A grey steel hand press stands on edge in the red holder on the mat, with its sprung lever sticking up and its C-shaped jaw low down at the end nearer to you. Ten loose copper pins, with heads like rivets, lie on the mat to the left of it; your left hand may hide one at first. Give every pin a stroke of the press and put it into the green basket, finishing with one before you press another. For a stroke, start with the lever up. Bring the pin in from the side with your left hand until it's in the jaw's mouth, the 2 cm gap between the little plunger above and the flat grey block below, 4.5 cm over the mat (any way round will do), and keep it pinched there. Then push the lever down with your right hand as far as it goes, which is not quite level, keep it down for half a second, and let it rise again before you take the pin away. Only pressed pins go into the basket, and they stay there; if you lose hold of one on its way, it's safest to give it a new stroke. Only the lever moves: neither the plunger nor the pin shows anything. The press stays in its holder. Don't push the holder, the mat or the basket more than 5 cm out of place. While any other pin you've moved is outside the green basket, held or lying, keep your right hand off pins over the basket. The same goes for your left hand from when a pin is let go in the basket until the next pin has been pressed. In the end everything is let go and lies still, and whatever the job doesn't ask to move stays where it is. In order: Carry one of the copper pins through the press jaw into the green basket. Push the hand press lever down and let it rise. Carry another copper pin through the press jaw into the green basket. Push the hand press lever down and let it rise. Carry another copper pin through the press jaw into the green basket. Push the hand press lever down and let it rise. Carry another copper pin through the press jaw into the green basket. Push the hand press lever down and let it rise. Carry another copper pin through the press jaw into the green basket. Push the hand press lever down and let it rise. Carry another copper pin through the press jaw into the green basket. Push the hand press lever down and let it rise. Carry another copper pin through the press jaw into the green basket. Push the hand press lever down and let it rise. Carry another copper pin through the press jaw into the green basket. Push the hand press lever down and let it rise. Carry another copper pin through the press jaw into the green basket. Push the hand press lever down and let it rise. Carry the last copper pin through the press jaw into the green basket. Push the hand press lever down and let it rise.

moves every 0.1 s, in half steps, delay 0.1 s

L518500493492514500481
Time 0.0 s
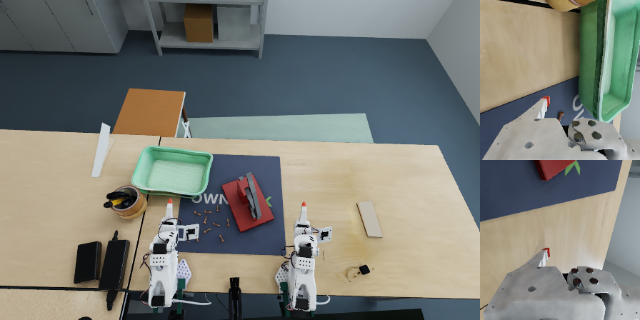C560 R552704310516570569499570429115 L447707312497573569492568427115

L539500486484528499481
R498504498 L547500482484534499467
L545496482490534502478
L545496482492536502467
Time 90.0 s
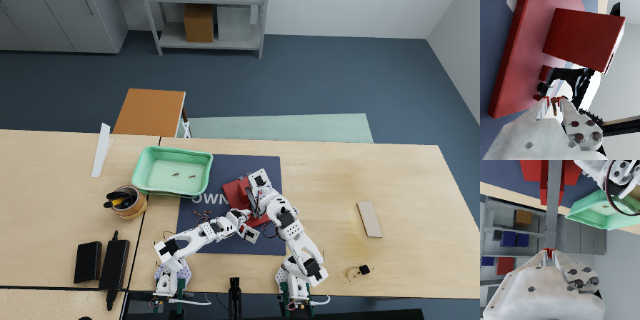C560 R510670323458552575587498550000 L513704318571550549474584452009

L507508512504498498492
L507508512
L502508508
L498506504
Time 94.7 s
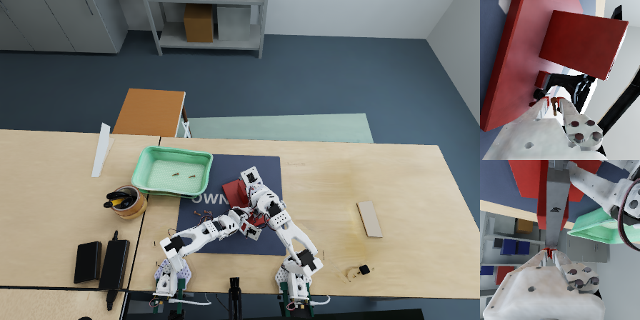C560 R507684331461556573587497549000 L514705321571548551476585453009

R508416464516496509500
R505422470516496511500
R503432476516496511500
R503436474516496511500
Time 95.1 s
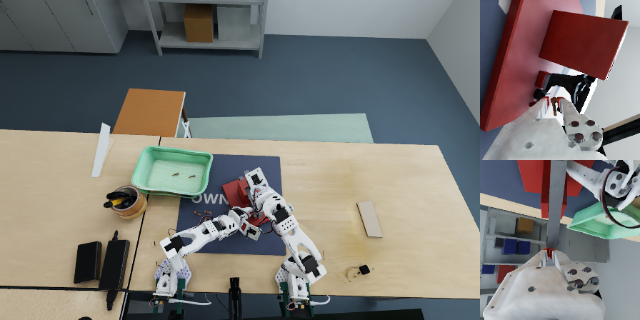C560 R509676325461557572587497549000 L514705321571548551476585453009

R501446484518496511500
R496458494516496511500
R494464496516496509500 L482496493
R494466498516496509500 L461494488498496502492
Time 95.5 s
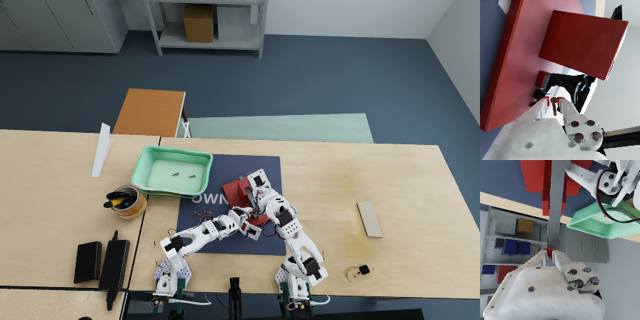C560 R511674323461558572587497549000 L514706320571548551476585453009

R494466498516498511500 L442488495494488506492
R494464498516498511500 L434482507492482510492
R496472498512498507500 L440482507494484510492
R496480498508498504500 L447476518496482508492
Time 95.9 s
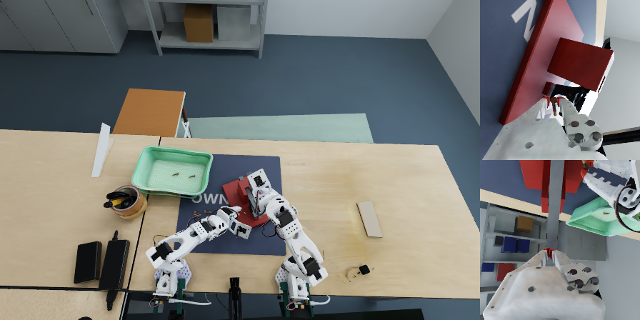C560 R510672323460555573587497550000 L503703321564554556477582448009

R498490500 L447472530494476508492
R500494500 L454470532496478506492
L454472534496476504492
L446480539494472506492
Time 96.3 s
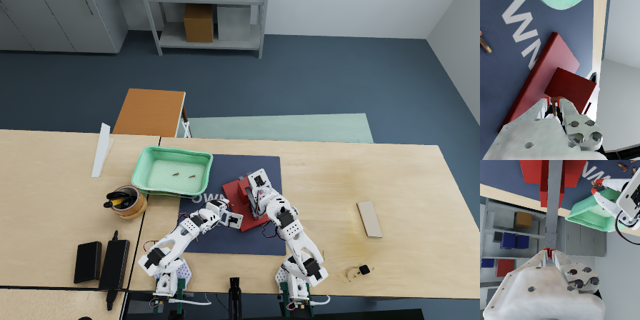C560 R510671323459553574587498550000 L493700326552560561480578440009

L456482532496478506492
L457486530494478506492
L446492535492474506492
L455496530494478506492
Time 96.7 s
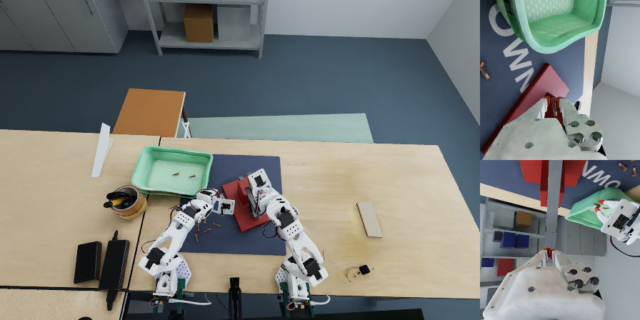C560 R510671323459553574587498550000 L482696334536565567490574434009

L457496530492480506492
L446498535490476506492
L453500530492478506492
L453502530492480504492
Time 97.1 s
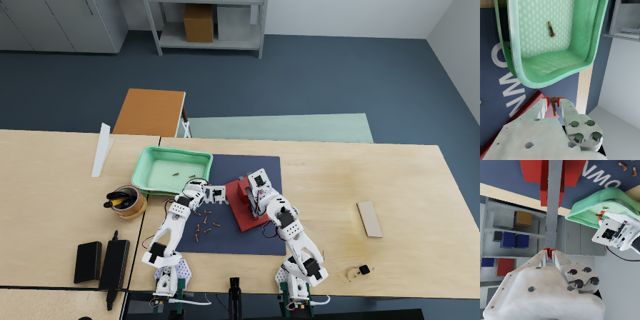C560 R510671323459553574587498550000 L471695341523569569500570429009

L446506535490478506492
L446506535490478504492
L452516534490480504492
L450526536488482503492
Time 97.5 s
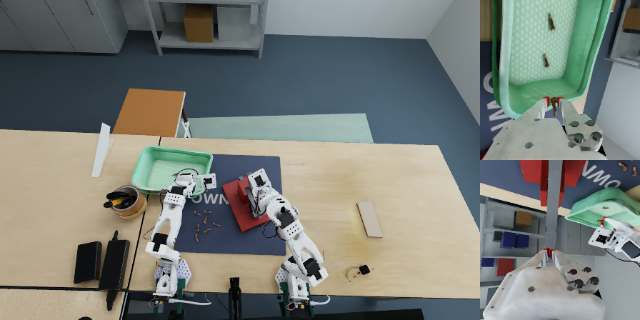C560 R510671323459553574587498550000 L461696348510574567510566426009

L448534538486482503492
L460542534488486501492
L471556531488490501492
L481546521490494502492
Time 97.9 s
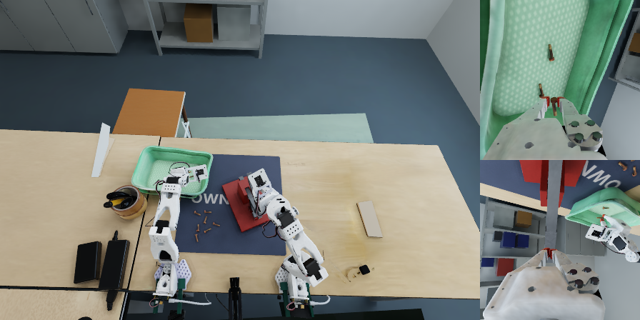C560 R510671323459553574587498550000 L451704356501580560519559422009

L489536512488498501492
L498534506484500501492
L500524502486502501492
L498506500
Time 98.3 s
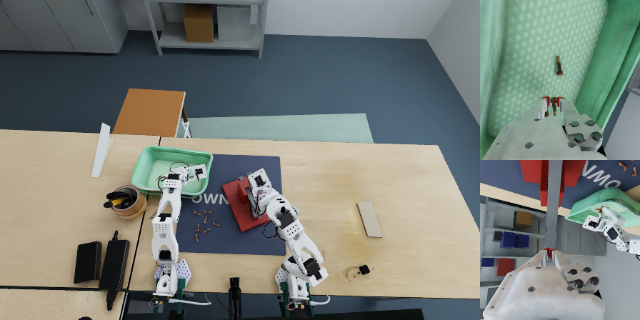C560 R510671323459553574587498550000 L449712358500585553520552417009

L498496500500500500514
L500500498500500500512
L500500498500500500509
hold
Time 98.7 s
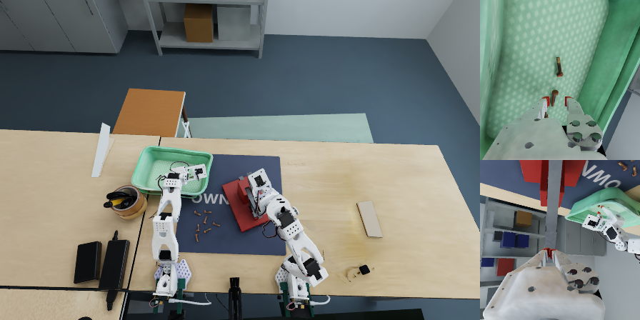C560 R510670323459553574587498550000 L449712359500585553520552417019

hold
hold
hold
L500476494
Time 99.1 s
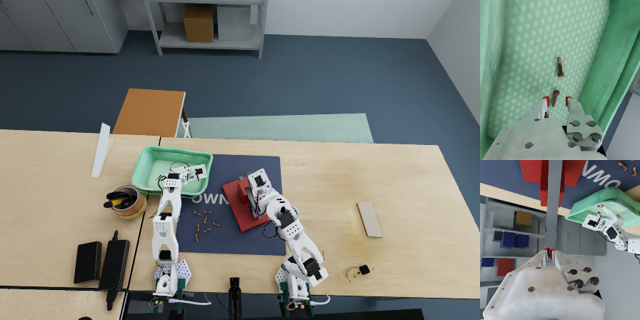C560 R510670323459553574587498550000 L449713358500585552520551416020

L500456492
L502454494
L500462494
L500468494
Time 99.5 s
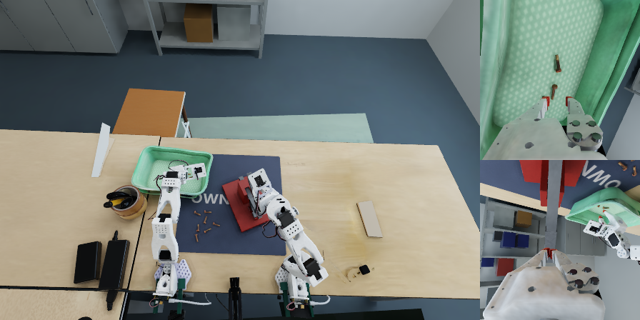C560 R510670323459553574587498550000 L449707356499586551520550416020

L500470494
L500474494
L500476496
L500478498
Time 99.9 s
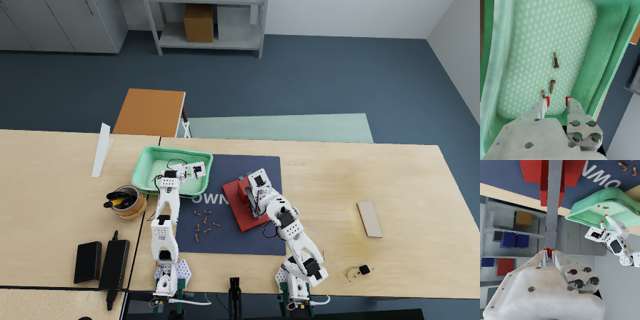C560 R510670323459553574587498550000 L449703355499586551520550416020

L500480498
L500480496
L500482498
L500486500
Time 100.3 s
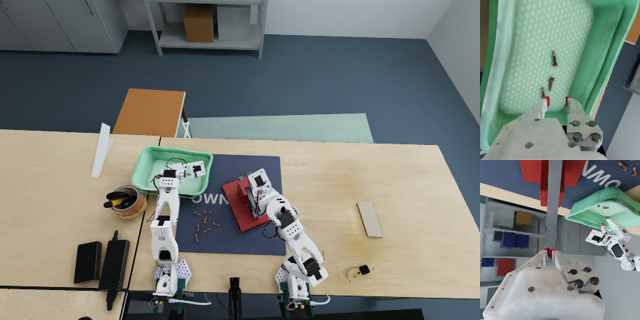C560 R510670323459553574587498550000 L449700354499586551520550416020

L500494500
L500496500
L500496500
L500494500
L500496500
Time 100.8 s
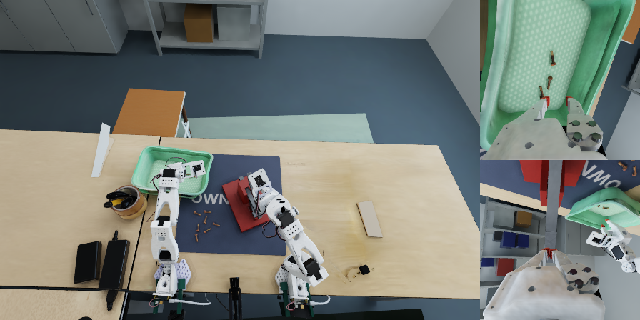C560 R510670323459553574587498550000 L449699354500586552520551416020

hold
hold
L511498484502504500500
L524496467504510500500
L530500449498508496500
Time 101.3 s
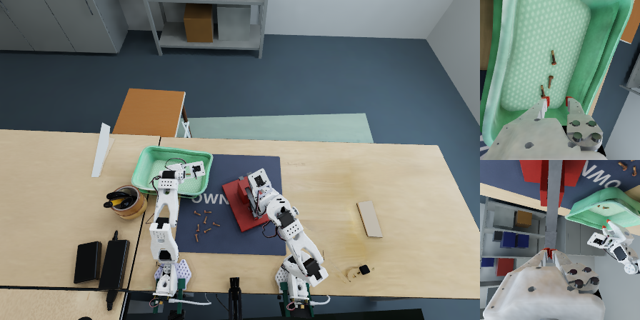C560 R510670323459553574587498550000 L450698352500585553520552417020

L535504438492504494500
L522502455494500494500
L522506455492498494500
L527510441486498493500
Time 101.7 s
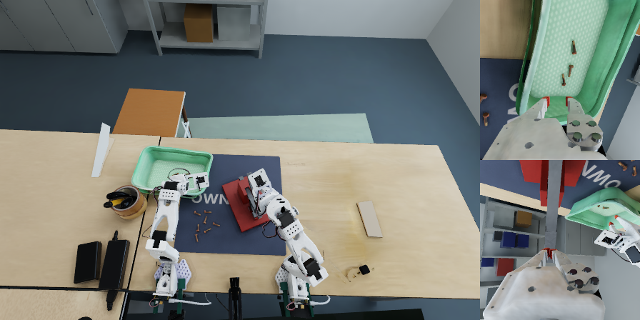C560 R510670323459553574587498550000 L455698342504587550518549414020

L531510431484500493500
L518508457490500496500
L520508457490500496500
L527512441484502493500
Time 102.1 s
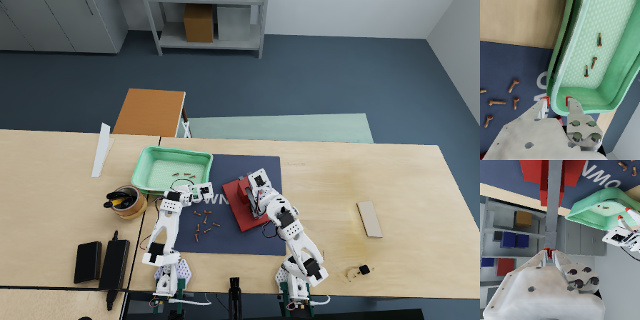C560 R510670323459553574587498550000 L459699331507590544520542411020

L525512445486502495500
L522514453486498495500
L522518449482496495500
L520518455480494497500
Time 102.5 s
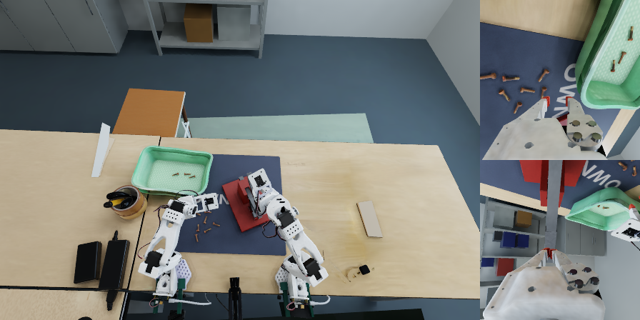C560 R510670323459553574587498550000 L464701320511593535521532408020

L518520461480490497500
L516522465480488499500
L514526467480490503500
L509526472480488503500
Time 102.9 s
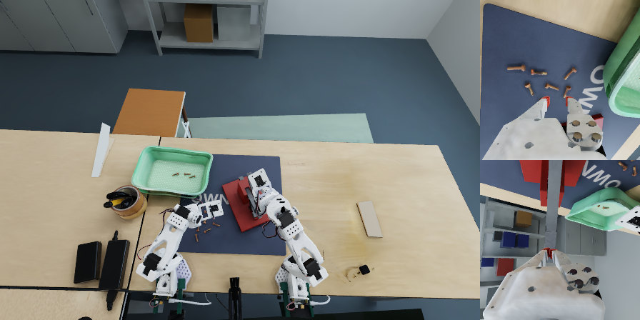C560 R510670323459553574587498550000 L468705313511597523529520406020

L509526472480484505500
L509528474480484507500
L507528476480484509500
L507526478482482509500
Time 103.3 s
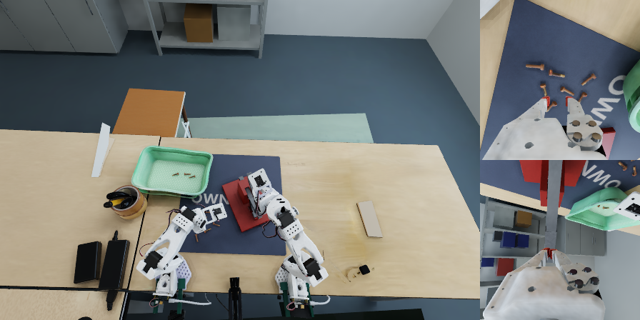C560 R510670323459553574587498550000 L470709308507599513539510408020

L505524482484482509500
L507524486486480509500
L509524488488480509500
L504524492492488506500
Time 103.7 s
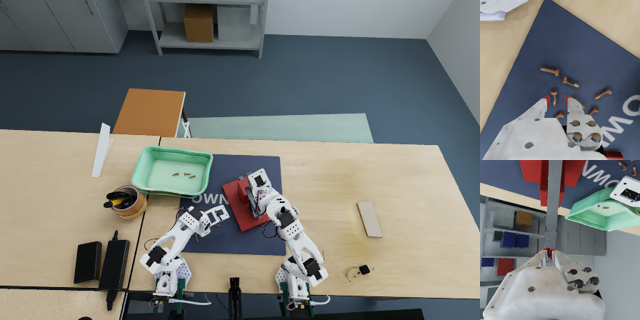C560 R510670323459553574587498550000 L471713304500600503551502414020

L502522496496494502500
L500520496
L500516496
L500516496
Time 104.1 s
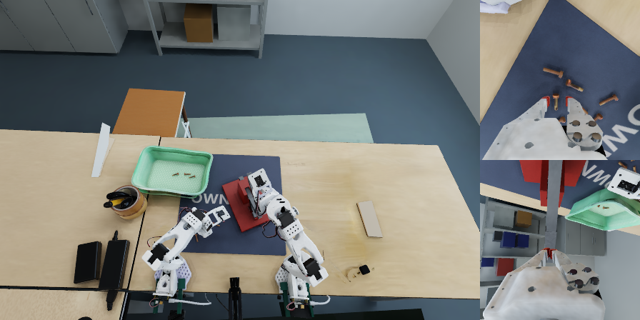C560 R510670323459553574587498550000 L472716304500600502554502416020

L500518496
L498520496
L498516496
L498510496
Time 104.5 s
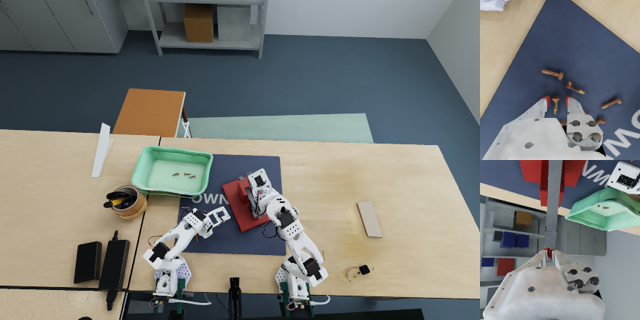C560 R510670323459553574587498550000 L472718304500600502554502416020

L500506496
L500504496
L500506496
L500504498
L500504496
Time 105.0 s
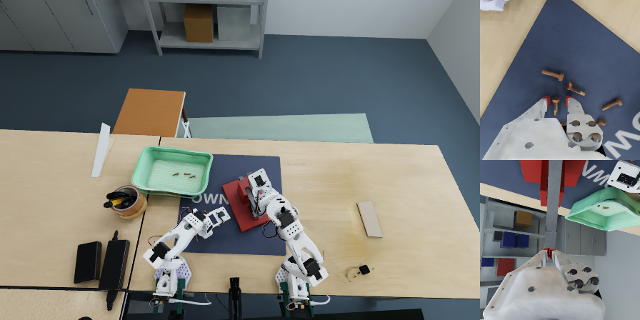C560 R510670323459553574587498550000 L472719304499600502555502416020

L500504498
L500504498
hold
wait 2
L498502498498500502480
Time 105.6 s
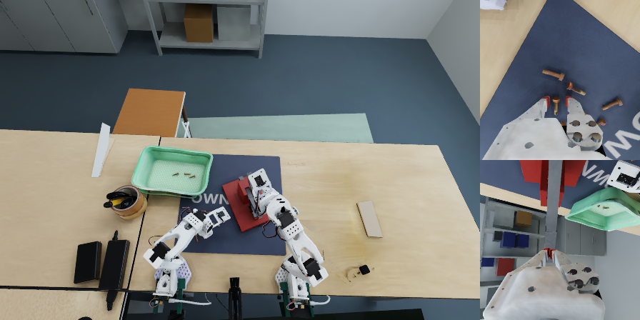C560 R510670323459553574587498550000 L472719304500600502555502416020

L498502498498500502480
L496500498498498502489
L498500498498500502493
L498500498498500502493
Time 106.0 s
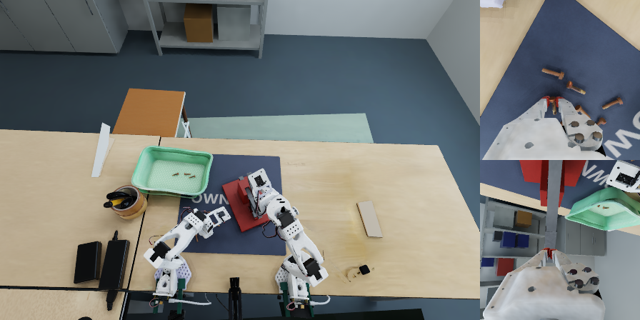C560 R510670323459553574587498550000 L472719305500600502555502416008

L498500498498500502493
hold
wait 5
L502484500504506498493
L504468500506512494493
